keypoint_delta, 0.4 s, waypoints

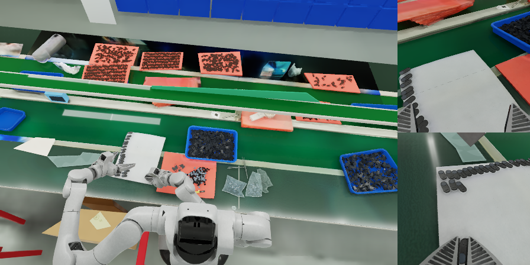R -276 1386 465, -67 68 28, 38 -1 93, 9. L -391 1273 532, 41 69 60, 83 0 -56, 119. Camera 1424, 2 87 49, 100 -3 0

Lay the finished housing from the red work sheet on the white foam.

R501509500503501509497501492
